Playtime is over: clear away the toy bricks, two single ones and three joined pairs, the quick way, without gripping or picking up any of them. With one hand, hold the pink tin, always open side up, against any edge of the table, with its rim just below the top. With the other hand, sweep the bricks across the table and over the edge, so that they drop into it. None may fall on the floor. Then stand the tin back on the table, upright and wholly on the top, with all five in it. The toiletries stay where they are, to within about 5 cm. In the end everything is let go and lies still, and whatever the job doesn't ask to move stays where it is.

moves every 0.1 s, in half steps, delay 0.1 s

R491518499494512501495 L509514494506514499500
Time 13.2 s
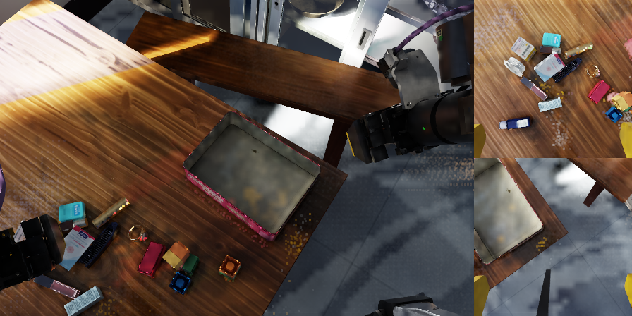C564 R554627325486589543594499533093 L424628279486590542594499534093

R481536499486526503495 L517530490508528498500
R472550498481538504492 L526536487516540499500
R473552503481546504495 L531520490524548500500
R478556507482552502492 L535512495530552502500
R478556507482554502494 L534514500533556501500
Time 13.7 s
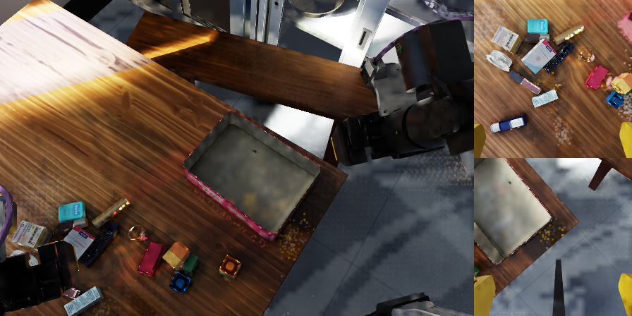C564 R548634323489593534598504520083 L427638275496590543598495519093

R479556505482556502492 L536518501532558500500
R479554505482556502495 L536518501532558500500
R478556504480556501492 L539516500533558501500
R476556503480554501494 L541518497533558501500
R477558501478554500492 L542518495533558501500
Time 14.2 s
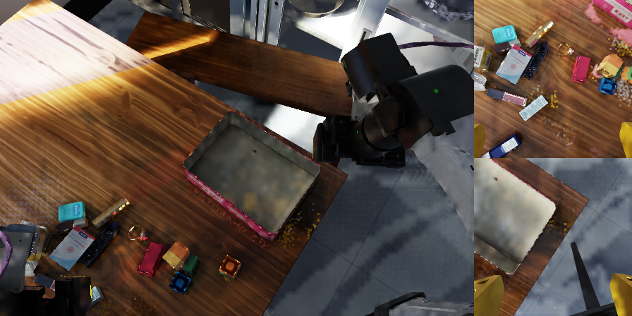C564 R543646324496597523599506491071 L432646272514585551599490490093

R478558500478554500495 L542518495534558500500
R478558497478554500492 L542518492534558500500
R477558494478554500494 L543520491533558498500
R477556494478552500492 L546522490529556496500
R479554492476552500495 L548528487527556492500
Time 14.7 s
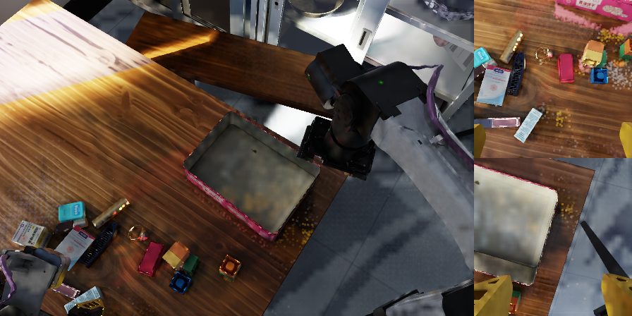C564 R538657324501600510592503462058 L437653270530578555591495458093

R477562491477546501494 L551530482524554487500
R476566488480538501500 L553526481522550486500
R481552485484526501500 L547512484519540487500
R485546487490516500500 L540498489515524486500
R490540490494510501500 L530488492510512485500
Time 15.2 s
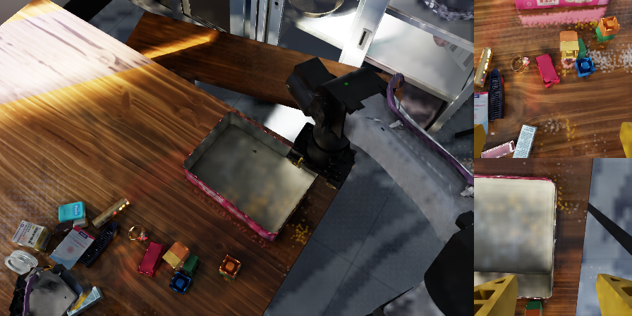C564 R535668325502600500582499442052 L441661268545573552574501433093

R494542488494506501500 L527486492504504483500
R495536489494504501500 L527486492503502482500
R494530491496504499500 L527486492501500481500
R496526492 L527486492499500480500
R497524491494502498500 L525488493498498482500
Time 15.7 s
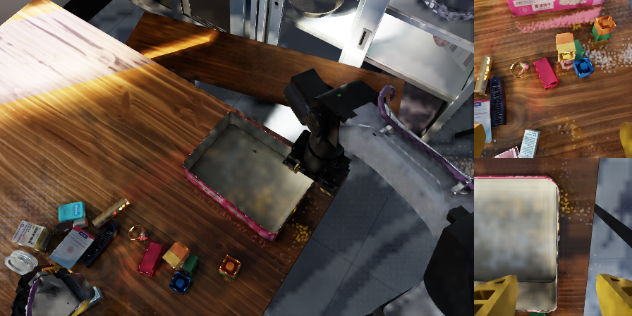C564 R534674325501600500580500440052 L442661268547571552571504430093

R498526489494502498500 L520492492499498484500
R498526489492502497500 L513494495500498490500
R499524487492502497500 L508498496
R499516487492502497500 L504498498
R500512486492502497500
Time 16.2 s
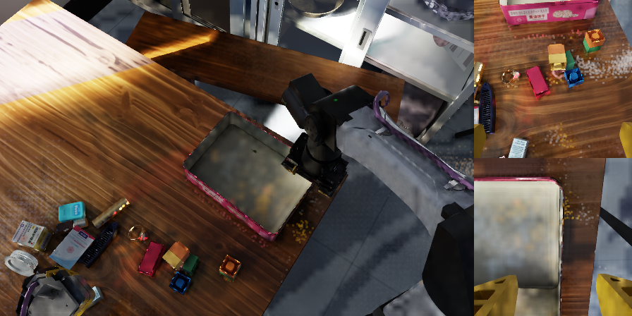C564 R534677325500600501580500440052 L445660267552567553572499430093

R500510486492502497500
R500510483492500497500
R500510483491500499500
R501508484492500497500
R502506490494502498500
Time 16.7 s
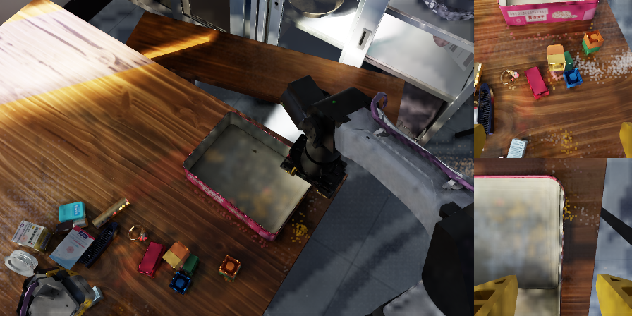C564 R533678325501600500580500440052 L445659267553567553572498430093

R502502490
R504500491
R503500492
R503500492
R502500494
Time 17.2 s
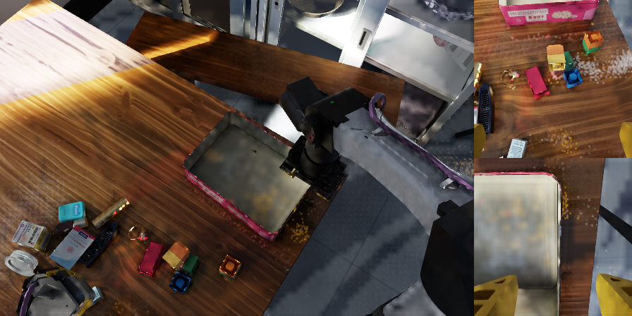C564 R533678324501600499579499439052 L445659267553567553572498430093

hold
hold
hold
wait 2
R500524500500500500495 L512522504505498496500
R500548500500500500495 L526542508512496489500
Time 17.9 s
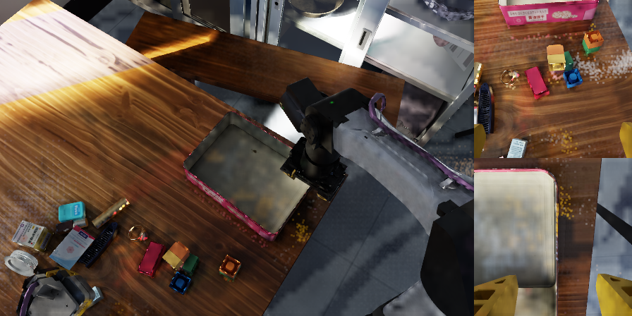C564 R534679323502600497579497439051 L445660267553567552572498430093

R498562506502500501492 L537560513523492484500
R492560519507500505495 L533562526532488486500
R486546527511500505500 L524550532532488488500
R485536529513500506486 L518548537537488489500
R488534528513500506486 L517550539540486489500
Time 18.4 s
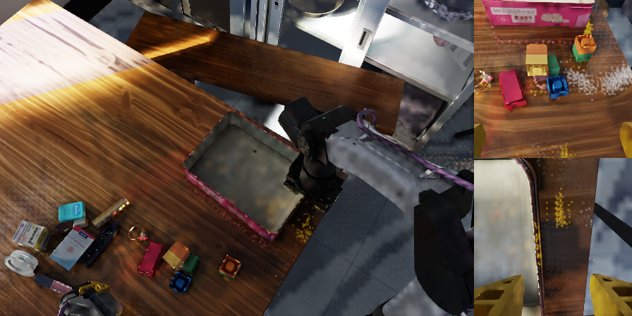C564 R535690320504600493579493439039 L454674266558555560575492434093

R488530524511500505492 L518546537537488489500
R490520522509500504471 L510546538529492496500
R488508524509500504471 L500546542527496504500
R492502521508500503489 L494546540521498505500
R497502515 L490546535517498504500
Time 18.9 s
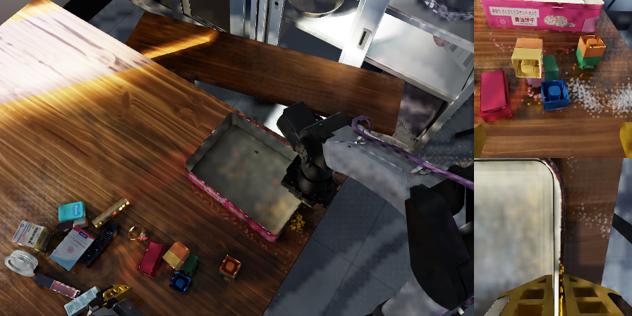C564 R534694322501600496579496439002 L461687268558543569578493438093

R501502513 L486540534515498506500
R502502511 L487536532514500507500
R502502511 L488520528514500507500
R502490511 L487516525514502507500
R502482511 L490514522514502507500
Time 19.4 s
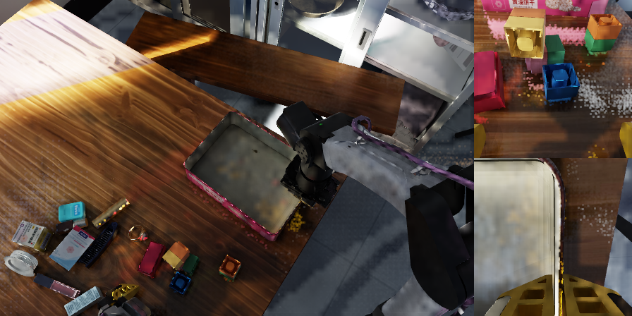C564 R534694322501600496579497439002 L461696270557542571579494440093

R502474511 L495518518509502504500
R502474511 L497510515509502504500
R504472508 L496506517509502504500
R504468508 L497508515509502504500
R504464508 L499512512509504501500
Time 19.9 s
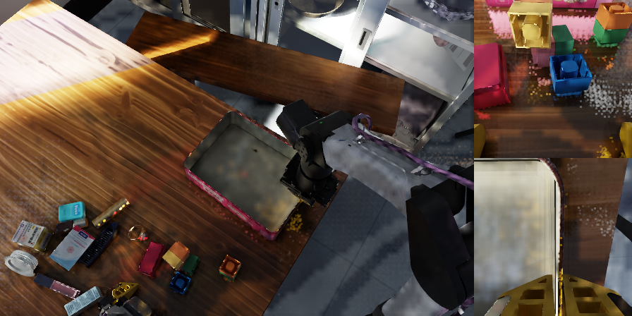C564 R533693322500600496579497439002 L460700271556542572580497440093

R503460509 L499512512507504500500
R502460511 L498512510506504502500
R501464513507500500499 L497512508
R500466514509500501499 L498510506
R499468516509500501499 L498510506
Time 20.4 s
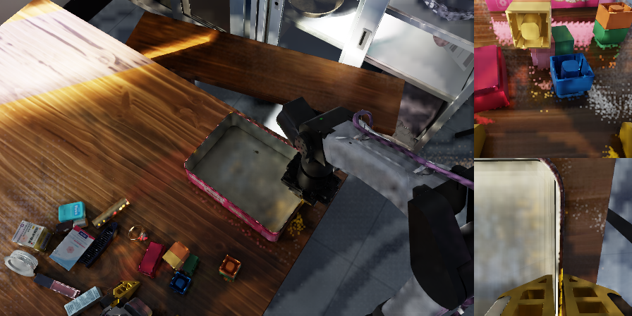C564 R534691321502600493579495439002 L460701272557538573579499439093

R499468516509500501499 L498510503
R499468516509500501499 L498510503
R499470516509500501499 L499510504
R497472518510500502499 L498510503
R495478518512500504499 L498510503
